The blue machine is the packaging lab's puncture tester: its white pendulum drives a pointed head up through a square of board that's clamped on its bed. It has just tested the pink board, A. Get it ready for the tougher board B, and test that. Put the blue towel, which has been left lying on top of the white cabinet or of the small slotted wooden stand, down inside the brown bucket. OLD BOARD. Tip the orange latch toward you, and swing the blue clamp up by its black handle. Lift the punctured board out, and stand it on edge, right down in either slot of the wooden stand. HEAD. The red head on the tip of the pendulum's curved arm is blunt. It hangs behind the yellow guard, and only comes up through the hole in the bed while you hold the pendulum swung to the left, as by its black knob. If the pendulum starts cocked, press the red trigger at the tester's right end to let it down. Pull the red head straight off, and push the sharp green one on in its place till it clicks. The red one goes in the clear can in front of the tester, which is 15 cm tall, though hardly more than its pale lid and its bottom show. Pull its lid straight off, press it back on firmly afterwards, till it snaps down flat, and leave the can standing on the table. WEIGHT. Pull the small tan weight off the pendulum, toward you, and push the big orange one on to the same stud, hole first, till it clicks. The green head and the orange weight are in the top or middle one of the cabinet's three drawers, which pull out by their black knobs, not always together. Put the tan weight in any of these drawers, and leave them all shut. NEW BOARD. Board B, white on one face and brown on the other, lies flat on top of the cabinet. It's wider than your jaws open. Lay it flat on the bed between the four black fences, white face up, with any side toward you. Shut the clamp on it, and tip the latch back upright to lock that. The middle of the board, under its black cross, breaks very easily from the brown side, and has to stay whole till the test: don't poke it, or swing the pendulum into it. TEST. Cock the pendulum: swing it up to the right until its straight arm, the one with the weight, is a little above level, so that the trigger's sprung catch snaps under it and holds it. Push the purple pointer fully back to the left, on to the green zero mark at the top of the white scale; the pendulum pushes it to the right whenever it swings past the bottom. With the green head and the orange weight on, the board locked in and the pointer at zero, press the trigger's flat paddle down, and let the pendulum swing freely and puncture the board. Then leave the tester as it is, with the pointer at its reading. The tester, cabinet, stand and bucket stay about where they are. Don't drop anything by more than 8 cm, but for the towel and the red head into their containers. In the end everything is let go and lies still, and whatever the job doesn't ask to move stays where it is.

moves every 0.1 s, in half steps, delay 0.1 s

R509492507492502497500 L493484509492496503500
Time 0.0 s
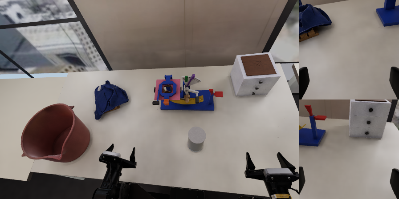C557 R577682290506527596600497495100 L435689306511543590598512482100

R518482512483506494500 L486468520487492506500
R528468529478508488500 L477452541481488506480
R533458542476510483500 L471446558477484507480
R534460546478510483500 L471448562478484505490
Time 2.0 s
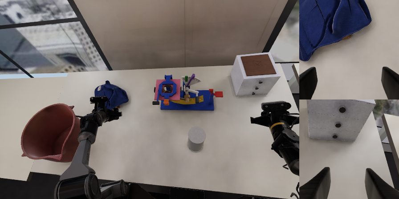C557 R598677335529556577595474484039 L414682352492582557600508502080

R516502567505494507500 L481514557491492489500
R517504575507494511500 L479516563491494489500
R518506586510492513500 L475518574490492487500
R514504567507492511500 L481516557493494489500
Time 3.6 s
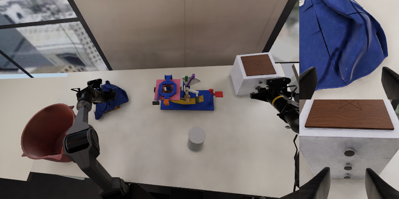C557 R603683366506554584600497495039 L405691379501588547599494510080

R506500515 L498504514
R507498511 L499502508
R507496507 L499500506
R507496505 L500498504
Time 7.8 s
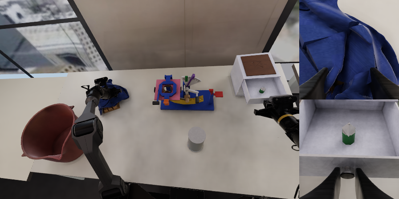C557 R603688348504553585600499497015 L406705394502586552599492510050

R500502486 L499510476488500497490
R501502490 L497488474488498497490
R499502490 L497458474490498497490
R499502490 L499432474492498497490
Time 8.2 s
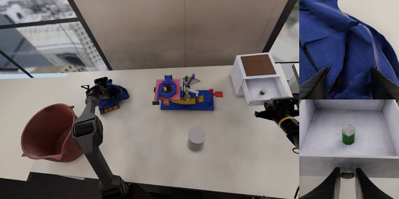C557 R603688346504552585600499497015 L406704394502586550599492510049

R499502492 L497430478
R500502496 L494406483504498500490
L490382485514496502490
L485378492519494504490
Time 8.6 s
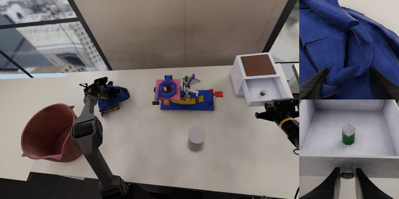C557 R603688345503552585600499497015 L408701389505590543599490510049

L483368494527492505490
L482364488531492504490
L482360484533492506490
L482356486537492506490
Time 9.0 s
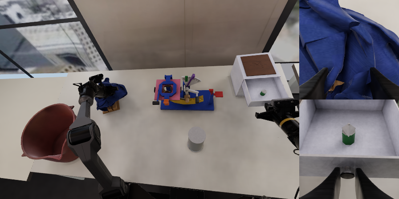C557 R603688345503552585600499497015 L407689386504588548599489512049

L484354486539490505490
L484356486539490503490
L484362486537490504490
L484374488535492504490
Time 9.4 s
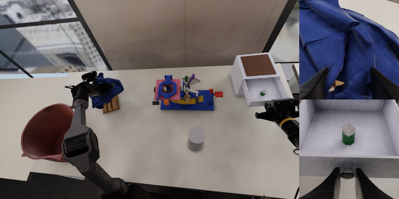C557 R603688345503552585600499497015 L407675383502581558598488514049

L487386490531492504490
L487396492529494505490
L489406493525494505490
L489412493525494505490
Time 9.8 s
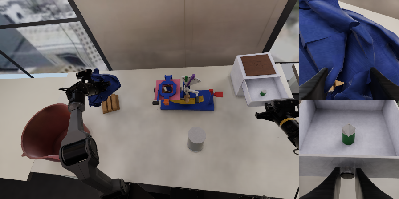C557 R603688345503552585600499497015 L406666381501577564598487515049

L489416493523494505490
L487418493523494505490
L487418493523494505490
L487418493523496505490
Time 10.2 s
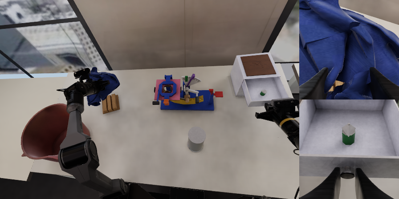C557 R603688345503552585600499497015 L406663381500575566598486516049

L489418493523496505490
L489424493521496506490
L489428495521496506490
L489432495519496506490
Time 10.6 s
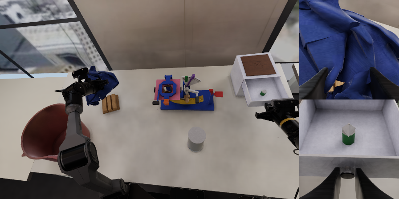C557 R603688345503552585600499497015 L406660380499573568598485517049

L490436497519496506490
L490436497519496506490
L490436497519496506490
L492446497515498504490
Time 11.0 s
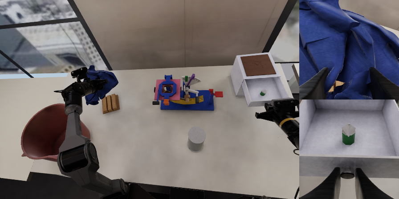C557 R603688345503552585600499497015 L405658380498572570598486517049

L496464498510498503490
L498480502
L498488504
L500494502
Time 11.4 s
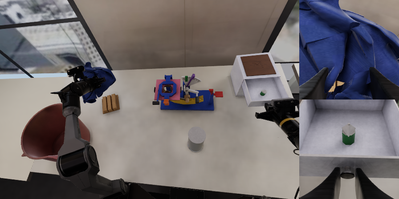C557 R603688345503552585600499497015 L404653380497568573598486517049

hold
hold
hold
hold
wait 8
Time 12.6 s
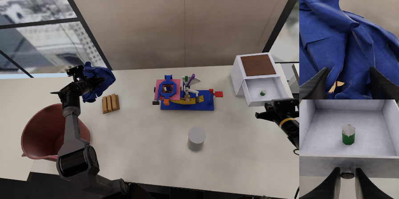C557 R603688345503552585600499497015 L404652380496567574598486517048

hold
hold
L500502500498500500460
L500504500498502500462
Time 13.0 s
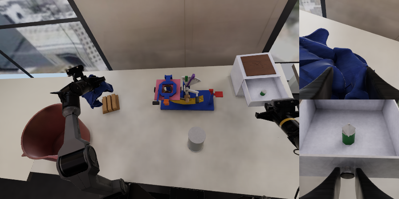C557 R603688345503552585600499497015 L404652380496567574597486518039

L500504500498502500462
L500504500498502500462
L500504498
L500506498
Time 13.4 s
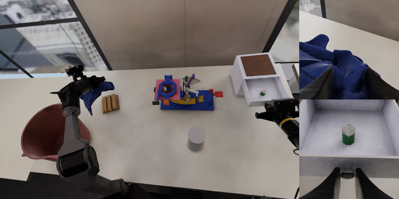C557 R603688345503552585600499497015 L404652380497567574597486517038

L500504500
L498504500
L498504500
hold
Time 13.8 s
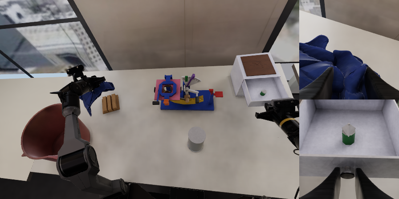C557 R603688345503552585600499497015 L405652380497567574598486517038

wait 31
R500500500500502500520 L495476495506496501490
R500500500500502500520 L489452489512494503490
R502498500500502500514 L482426484521492504490
R504492503 L480404480527490505490
R505492505 L480392480531490504490
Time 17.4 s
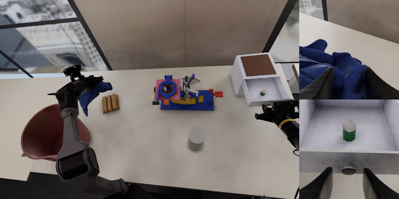C557 R603689344503553585600499497033 L402647379494564577597486518038

R505492505 L488418487522492501490
R501482494 L488418485522492501490
R500472482 L486414484524492501490
R497468474 L483406480526490501490
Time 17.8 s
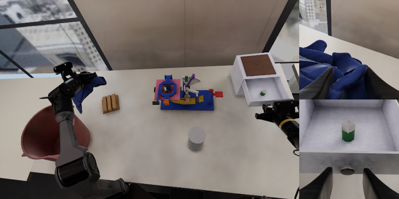C557 R603688344504553585600499496033 L400636377490555583597486521038

R497466472499504492500 L468412472525486503490
R499466474496510484500 L451422462523482505490
R501468478496514482500 L449438462519482504490
R503470490496516480500 L445444460517480504490
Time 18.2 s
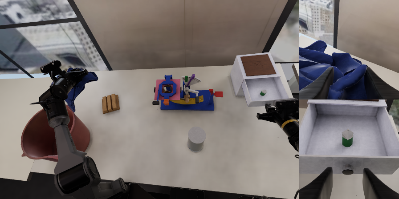C557 R602682341507552585600496494033 L394626374484547587596485525038

R506470499494518481500 L442448457515480504490
R509466505491520479500 L436446453515478506490
R509470507496514482500 L456456465511484505490
R507468511492510487500 L456454465511484505490
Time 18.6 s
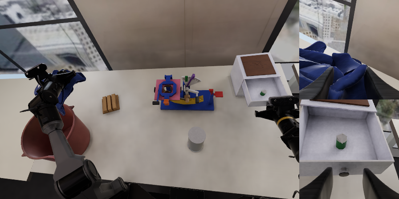C557 R602677341522554581597483485033 L383619367472540587592486536037

R502468518487508490500 L449450460513482507490
R501464522483508490500 L438446451513478508490
R496476531475502497500 L437454443511476507490
R492486537472498503500 L438466437507474505490
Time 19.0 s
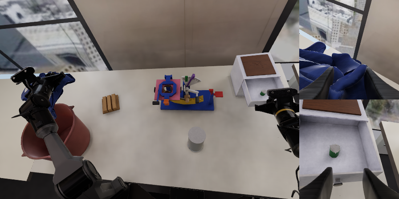C557 R603671344529557577595476481033 L373615361463536585588486545037

R492494535474494503500 L451476441505478505490
R493508539479490511500 L450486439501476506490
R498520547482486514500 L448494436498476504490
R499522544484484516500 L452500439498476502490
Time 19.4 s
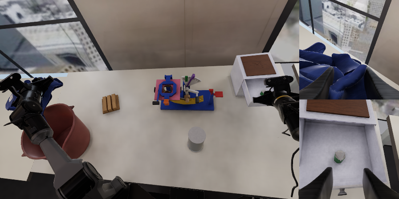C557 R601670351524568569597478488033 L363612353451534580582487555037

R509532539488486520500 L450502438496476502490
R514540537491488523500 L448504434496476502490
R516540532494490521500 L454502439496478502490
R515536528498492518500 L457504441496478502490
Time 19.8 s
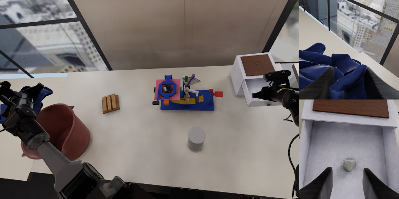C557 R601677358510575565599490497033 L354613343441535573574489566037

R515532524500492518500 L459504443496478502490
R514518516501496512500 L468510451494482501490
R511506509 L477516462494488499490
R508498503 L491542477489494495490
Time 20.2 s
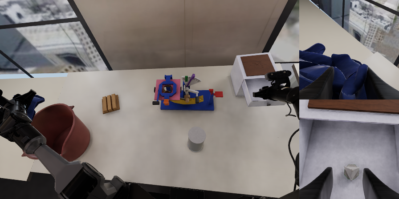C557 R602682361500577564600499501033 L347615335434537565567491573037

R510496501 L498568486483500490490
R510498501 L503558492485502492490
R508498501 L505562493483502492490
R504500502 L506572497481502492490
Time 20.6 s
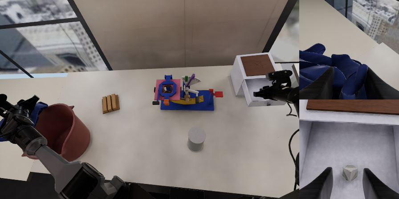C557 R603682361500576565600500501033 L346623334435544562566493575037

L506566497481504492490
L504574498479504490490
L502582500477504491490
L502576500481504490490
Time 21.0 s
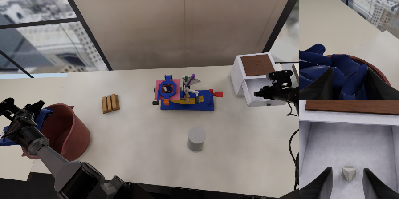C557 R603682362500576565600500501033 L346633333438552558567496574037

L504582500480504488490
L504586502480504486490
L504570502482502488490
L504576502482502486490
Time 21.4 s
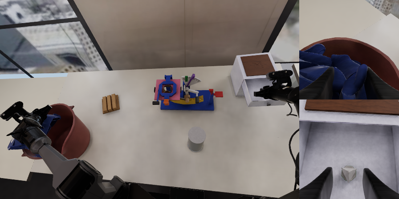C557 R603682362500576565600500501033 L346645333443562554567498574037

L506582499482502484490
L506572497484500486490
L505574495484500486490
L505572493484500486490
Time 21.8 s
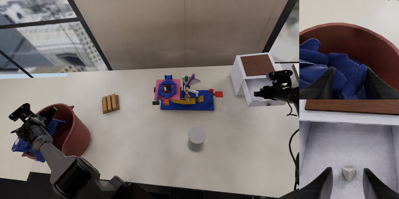C557 R603682362500576565600500501033 L347654334447568551568499573032

L503570494486498486472
L505560493486500488491
L505546493491500491500
L500500500500500500500
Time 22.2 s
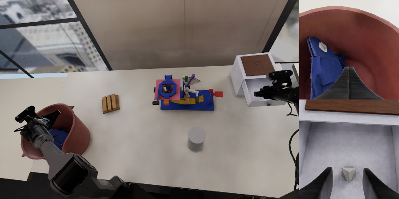C557 R603682362500576565600500501033 L347662333451574547568499573000

L500500500500500500500
hold
hold
hold
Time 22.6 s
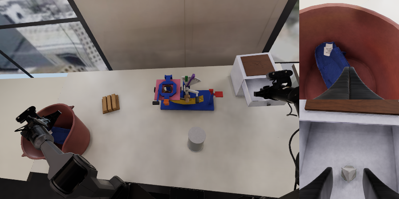C557 R603682362500576565600500501033 L347663333451574547568499573000

hold
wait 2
R500516502 L502476500
R498532504500504498500 L502450502
R498540504 L510432503498502498500
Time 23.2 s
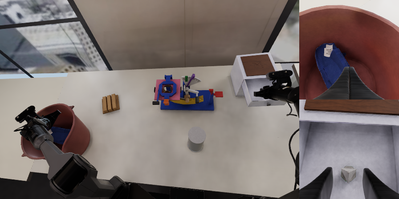C557 R604682362500576565600500500033 L346661334451573547569499573000

R497542504 L516428502
R492532503 L543452509494510497500
R490522503 L567476520491516495500
R490518501 L580490527491520495500
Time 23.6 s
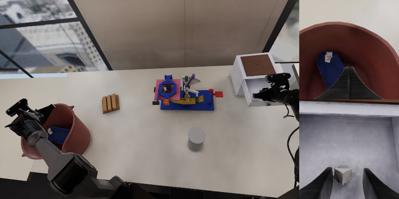C557 R605688362502576565600499498033 L349650335453574548571499570000

R490514501 L586492526492522497500
R490514501 L587492524492522497500
R490514499 L591496521492522497500
R488512499 L566502512492514497500
